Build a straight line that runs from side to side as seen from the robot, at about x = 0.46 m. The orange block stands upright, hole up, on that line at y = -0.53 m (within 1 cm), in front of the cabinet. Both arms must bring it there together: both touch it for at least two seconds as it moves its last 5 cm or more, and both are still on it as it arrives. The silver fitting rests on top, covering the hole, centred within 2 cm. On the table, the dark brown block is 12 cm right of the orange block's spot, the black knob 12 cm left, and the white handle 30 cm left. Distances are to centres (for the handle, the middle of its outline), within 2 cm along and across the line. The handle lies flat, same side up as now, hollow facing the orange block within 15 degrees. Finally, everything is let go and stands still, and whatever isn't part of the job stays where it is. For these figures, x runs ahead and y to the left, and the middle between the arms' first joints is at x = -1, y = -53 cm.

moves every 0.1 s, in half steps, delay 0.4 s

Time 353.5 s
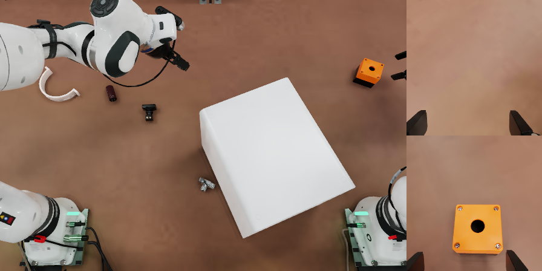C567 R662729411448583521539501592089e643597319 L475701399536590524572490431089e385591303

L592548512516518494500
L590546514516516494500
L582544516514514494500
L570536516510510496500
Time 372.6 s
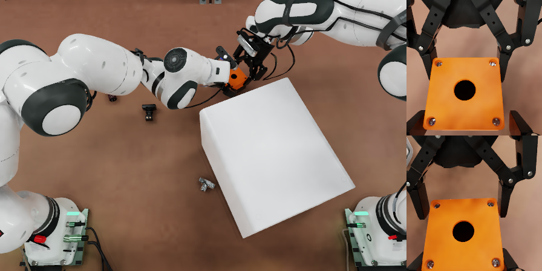C567 R524740409453582468446501584076e604620340 L516739403548583530554499416089e415620329

hold
hold
L500500500500498500460
L500500500500500500460
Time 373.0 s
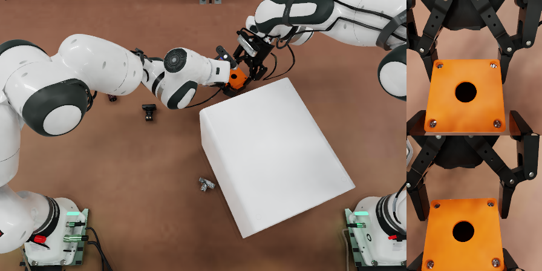C567 R524740409453582468446501584076e604620340 L516738404548582531554500416089e415620329

L500498498500500500460
L500498498500500500460
L500498498500500500460
L500498498500500500460
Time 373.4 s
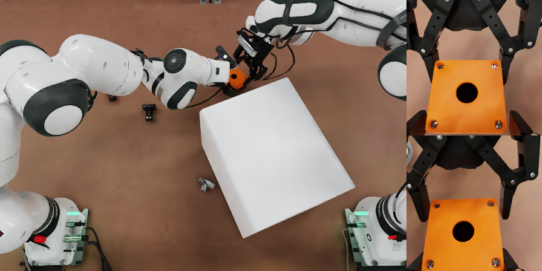C567 R524740409453582468446501584076e604620340 L516739404548582532555500416076e415620329

hold
hold
hold
hold
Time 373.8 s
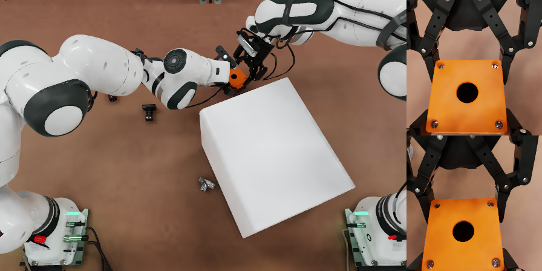C567 R524740409453582468445501584076e604620340 L516739404548582532555500416076e415620329

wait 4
R492504496 L492502496
R484506494 L484504494
R476510490 L476508492
R470512488 L468510490
R464512486 L464510490
R462510486 L460508490
R468506490 L464502494
R466502490 L464500494
R466500492 L464498496
R466500492 L464496496
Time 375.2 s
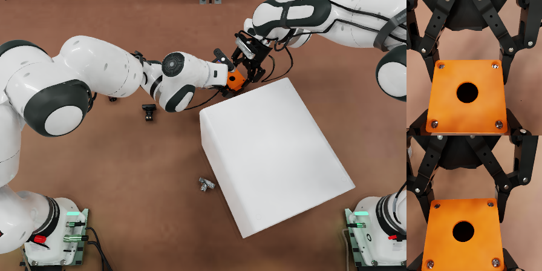C567 R522742407453582468445501584076e603621341 L514741402548582532555500417076e415620329

R464500492 L462496496
R462500492 L460498496
R464500492 L462496496
R466500492 L464496496
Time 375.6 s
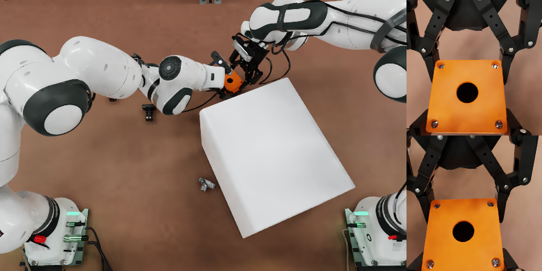C567 R520743406453582468445501584076e602621341 L512742401548581532555500416076e415620329

R470498494 L468494498
R474496496 L472492500
R478494498 L474492502
R478494498 L476490502
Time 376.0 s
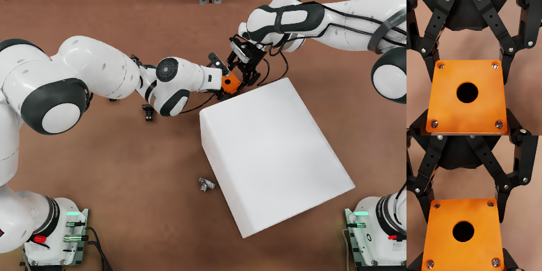C567 R518744406453582468445501584076e602622341 L510743401548581532555500417076e414619329

R478494498 L476490502
R480496498 L478492502
R486498498 L484494502
R492500498 L490496500
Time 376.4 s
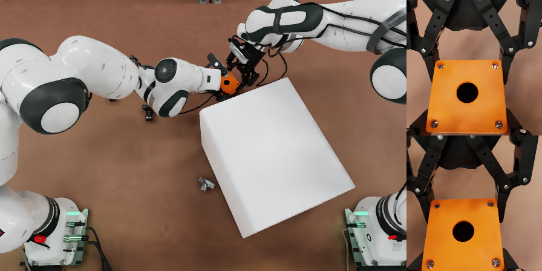C567 R517744406453582468445501584076e601622341 L510743400548581532555500416076e413619329

hold
R504504498
R506504498 L504500502
R506504498 L504500502
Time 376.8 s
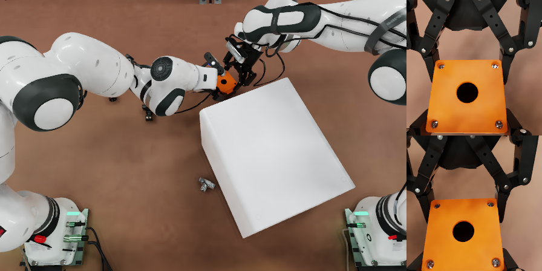C567 R514743406453582469446501584076e600623341 L507742401548582532554500416076e411618330

R506504498 L504500502
R506502498 L504500502
R506502498 L504500502
R506502498 L504500502
R506502498 L504500502
R506502498 L504500502
R506502500 L504498502
R506500500 L504498504
R506500500 L504498504
R506500500 L504498504
R506502500 L504498502
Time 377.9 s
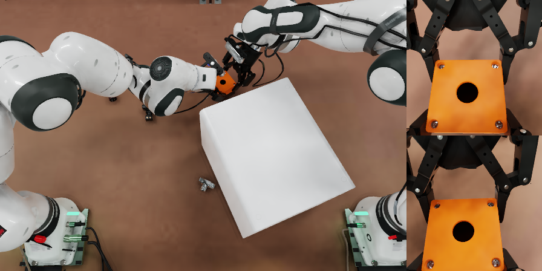C567 R514743405452582468446501584076e600623341 L506742400548582531554500416076e411617330

R506502500 L504498502
R506502500 L504500502
R504502500 L502500504
R504502500 L502500504
L502500504
R498504498 L496502502
R492506496 L492504500
R488508494 L486508496
R482512494 L482510494
R476514492 L476512492
R472516490 L472514490
R466518490 L468516490
R464516490 L464516490
R462516492 L462514492
R460514492 L462512492
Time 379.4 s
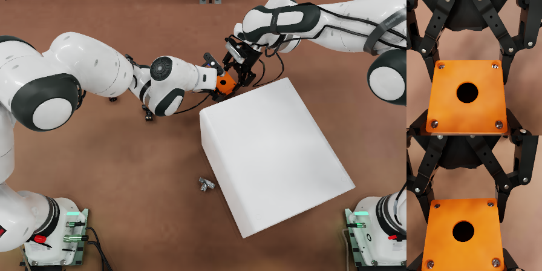C567 R514744405452582468445501584076e600623341 L506743399548582531555500416076e411617330

R460514492 L460512492
R460512492 L460512492
R460512492 L460510492
R458512492 L458510494
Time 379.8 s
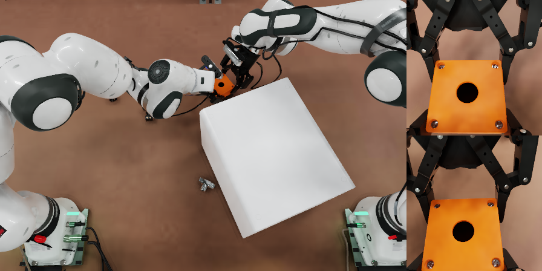C567 R512746403452582467445501584076e599624341 L504744398548582531555500417076e411617330

R464508494 L462506494
R464506494 L464504496
R464506494 L464504496
R466506496 L466504496
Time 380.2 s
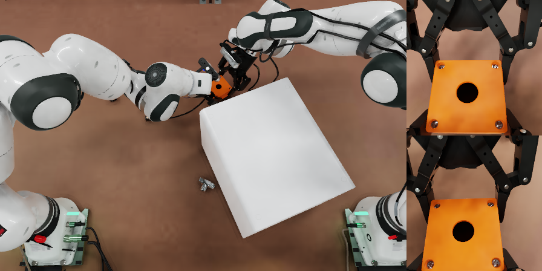C567 R509747402453582467445501583076e597626341 L502746397548582531555500417076e410617330

R466506494 L466504496
R468504496 L468502496
R470504494 L470502496
R472504494 L470502496
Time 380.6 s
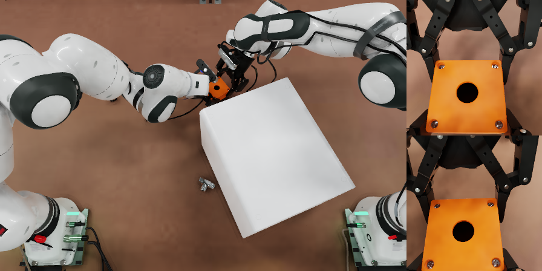C567 R508748402453582467445501583076e597626341 L500747397548582532555500417076e410617331

R472504494 L472502496
R472504494 L472502496
R472504494 L472502496
R472504494 L472502496
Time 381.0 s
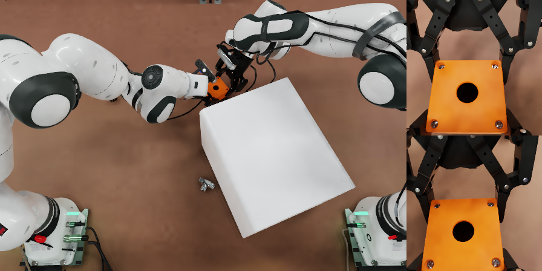C567 R508748402452582468445501583076e597626341 L500747397548582532555500417076e410617331

R472504494 L472502496
R478496498 L478494498
R484488502 L486486500
R492482504 L494480502
R500476508 L502472506
R510470512 L512468508
R520466516 L522464510
R532466518 L536464512
R542468518 L546466512
R550472516 L552472510
R554476514 L558476508
R544484508 L546484502
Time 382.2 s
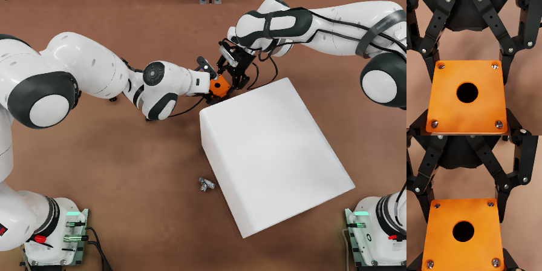C567 R510745404451581467445501584076e598625341 L502744399548582532555500416076e410617330

R542490506504500494490 L546490502
R540494506504502494490 L542496502
R538496508504500494490 L542498502
R532498506504500494490 L536498500
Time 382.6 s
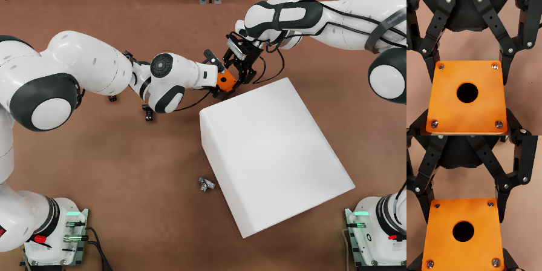C567 R516741407450580467445501583076e602623342 L508740402547582532555500417076e411617329

R530496506504500494490 L532498500
R528496504504500494490 L530498500
R528496504504500494490 L530498500
R526496504504500494490 L530498498
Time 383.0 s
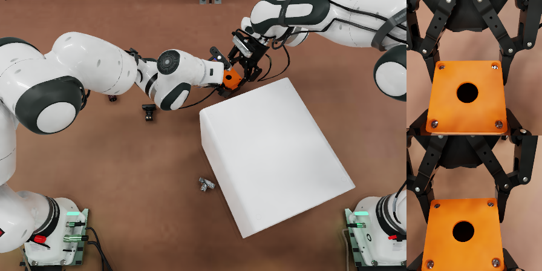C567 R520740408450580467445500584076e604622342 L512739403548582532555500417076e413618329

R526496504504500494490 L528498498
R524496502504500494490 L528498498
R520498502504500494490 L522500496
R516498500504500494490 L518500494
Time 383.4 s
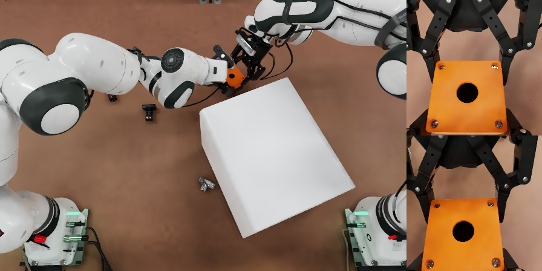C567 R522739409450580467445500584076e605621342 L515738404548582532555501416076e414619329

R512500498504500494490 L516502494
R512500498504500494490 L514502492
R510500498504500494490 L514502492
R510500498504500494490 L512502494
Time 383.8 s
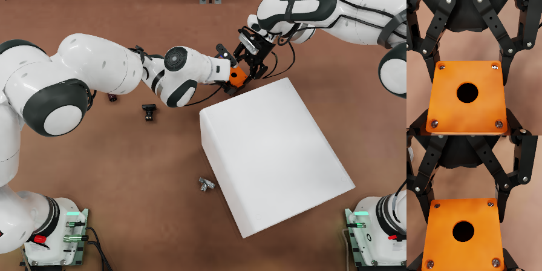C567 R524739410450580467445500584076e605621342 L517738405548582532555501416076e415620329

R510500500504500494490 L512502494
R506498502504500494490 L508502496
R502500504504500496490 L504502498
R498500504
R496500504
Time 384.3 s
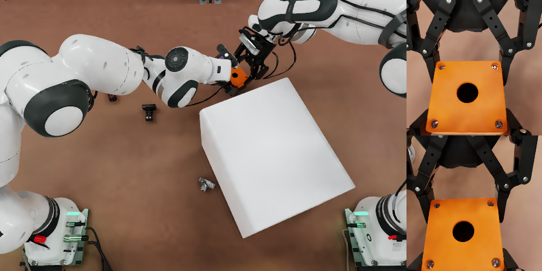C567 R525739409451580467445501583076e606620341 L518738404548582532555500417076e416620328

R494500504 L496504498
R494500504 L498502498
R494500502 L498502498
R496498502
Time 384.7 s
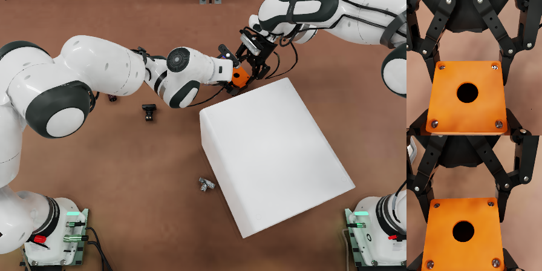C567 R526739409452582468445501583076e606619341 L519737404548582532555500417076e416620328

R496498502
R488502498 L492504494
R482504494 L484508492
R474508492 L476510490
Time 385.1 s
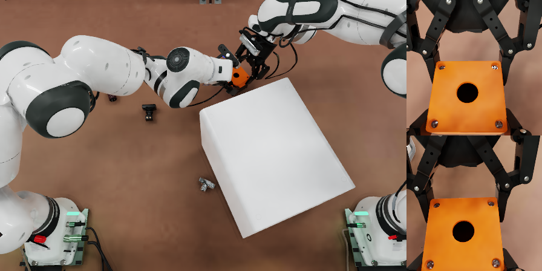C567 R526739410452582468445500583076e606619341 L518738404548582532555500417076e416620328

R468510488 L468512488
R464510486 L464514486
R460510482 L460512484
R458508482 L458512482
R456506482 L456508482
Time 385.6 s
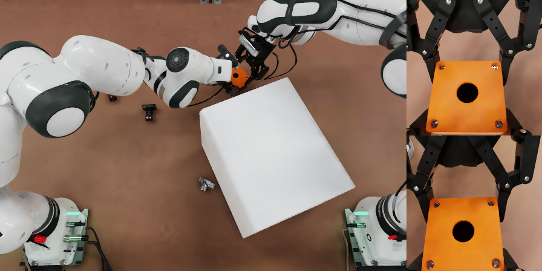C567 R525740410453583469445500584076e605620341 L517738404548582532555501416076e416620328

R462500484 L462504484
R462498486 L462502486
R462496486 L462500486
R462496488 L462500488
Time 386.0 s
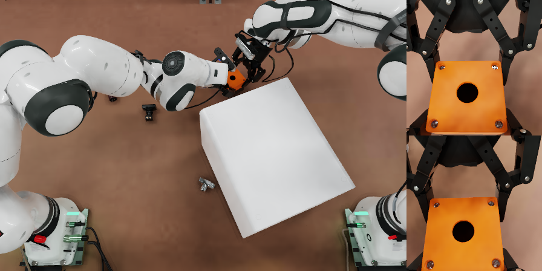C567 R522743408453583470446499584076e604620341 L514741403548581532554501416076e415620329

R460498488 L460502488
R460498488 L460502488
R460498488 L462502490
R462498490496498504490 L462500490
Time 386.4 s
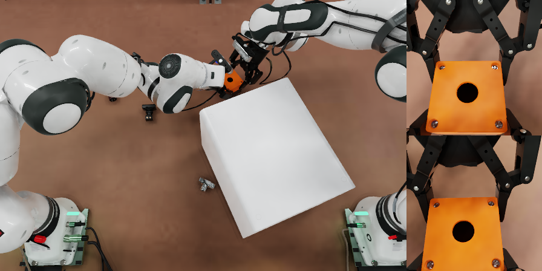C567 R520743407453583470446500584076e603621341 L512742402548581532554501416076e414620329

R466496492496498504490 L466498492
R470494494496498504490 L470496494
R472494494494498504490 L472496494
R474492494494498504490 L474496496
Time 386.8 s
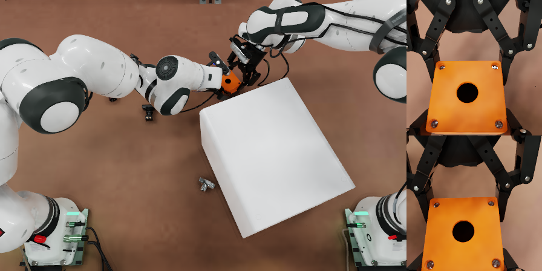C567 R518744406453583471446499584076e602621340 L510742401548581532554501416076e414619330

R476492494494498504490 L476496496
R478492494494498504490 L478496494
R480492494494498504490 L480494494
R482492494494498504490 L482494494
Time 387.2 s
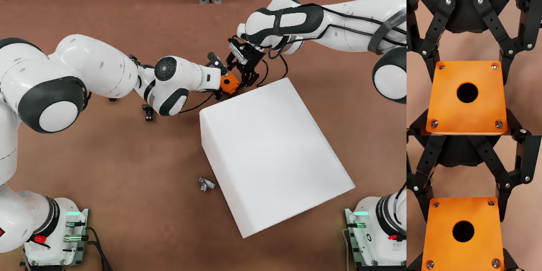C567 R517744406453583471446499584076e602622340 L509743401548582532554501416076e413619330

R482490492494498502490 L482494494
R484490492 L484494494
R484490492 L484494492
R484492492 L484494492
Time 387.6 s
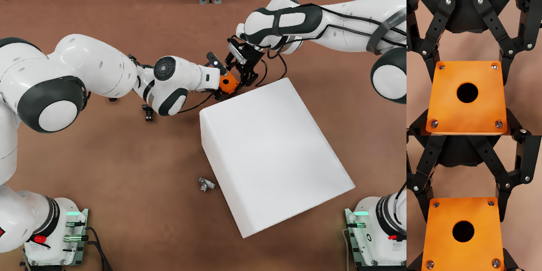C567 R517744406453583471446499584076e601622341 L509743401548582532554501416076e413619330

R484492490 L484494492
R478494488494498502490 L478496490
R474494486 L474498488
R468496484 L468500486
R464498482 L464500484
R464498482 L462500484
R462498484 L462500486
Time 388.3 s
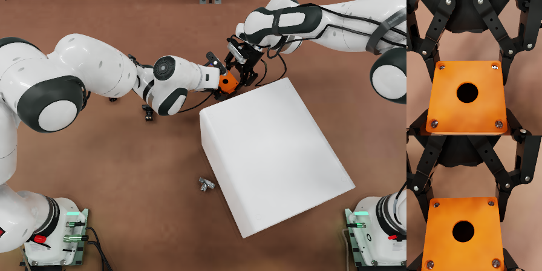C567 R516745406453583470446499584076e601623341 L508743401548582532554501416076e412618330

R462498484 L462500486
R464496486 L462500488
R464498486 L462500488
R464498486 L462500488
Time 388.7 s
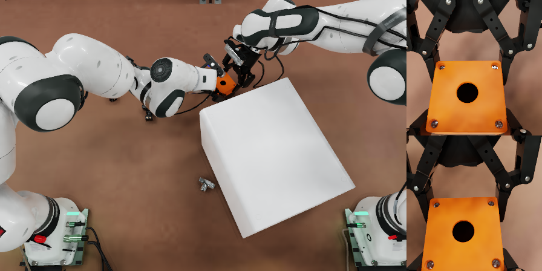C567 R514745405454583470445500584076e600624341 L506744400548582532555500416076e412618330

R462498484 L462500486
R462498484 L462500486
R462498484 L462500486
R462498486 L462500488
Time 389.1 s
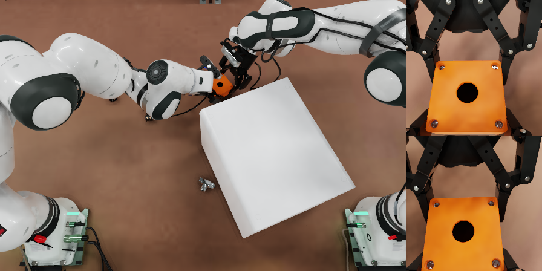C567 R511746404454583469445500583076e598625341 L503745399548582532555500416076e410617330

R464496486 L462500488
R464496486 L462500488
R468496486 L468498490
R470496486 L468498490
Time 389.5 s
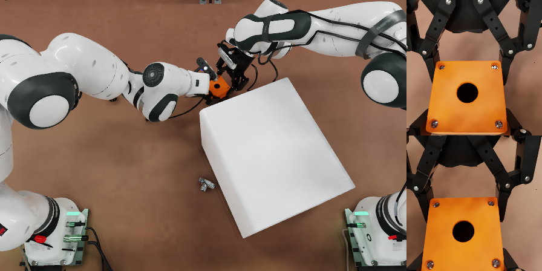C567 R508747403454583469445500583076e597626341 L500746398548582532555500417076e409616330

R470496486 L470498490
R472494488 L470496490
R472494488 L472496490
R476494490 L474496492
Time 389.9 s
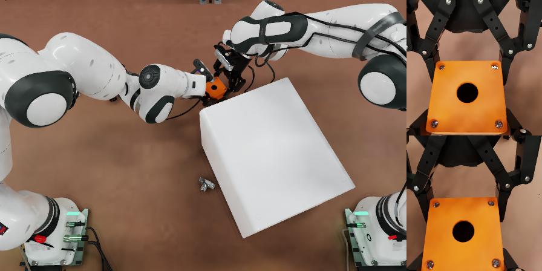C567 R505748402454583469445500583076e596627341 L498746397548582532555500417076e408616331

R478494490 L478496492
R480494490 L480496494
R482494490 L480496494
R482494490 L480496494
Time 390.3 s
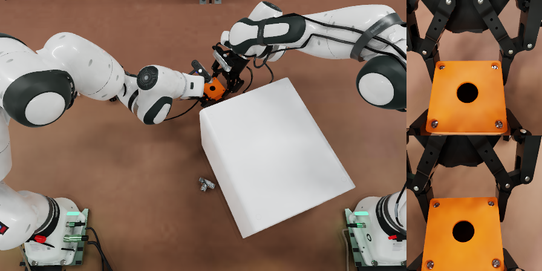C567 R504748402454583469445500583076e596627341 L496746396548582532555500417076e408616331

R482494490 L480496494
R482494492 L480496494
R482494492 L482496494
R490496494 L490498498
R500500498 L498500500
R498500498496502502514 L498500500498502500514
R498500498496502502513 L498500500498502500513
R498500498496502502513 L498500500498502500513
R500500498496502502509 L498500500498502500511
R506502506 L494506496
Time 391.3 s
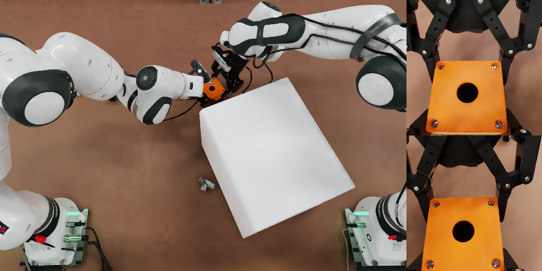C567 R504748402454583469445500583076e595627341 L496746396548582532555500417076e408616331

R510504508 L492510494
R510502508 L492508494
R506502506 L494508494
L498506492
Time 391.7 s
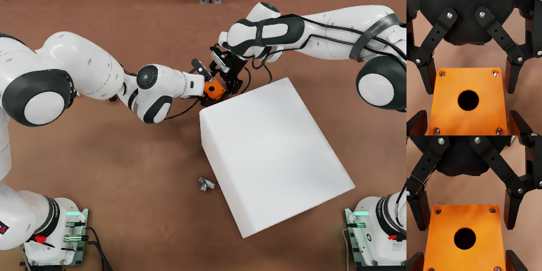C567 R502748400453583469444500583089e595627341 L497745397549581532554501416089e407616331

L498504492
R494496498 L498504494
R494496498 L498502496
R494496498
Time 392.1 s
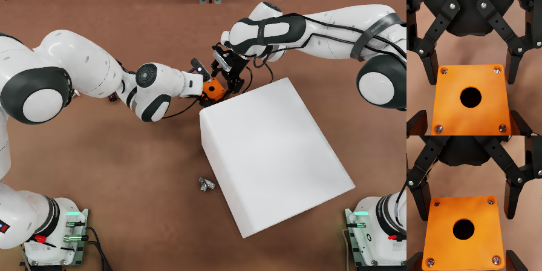C567 R504748402453583469445500584089e596627342 L496746397548582531554500416089e407616332

R496498498
R500500496
hold
hold
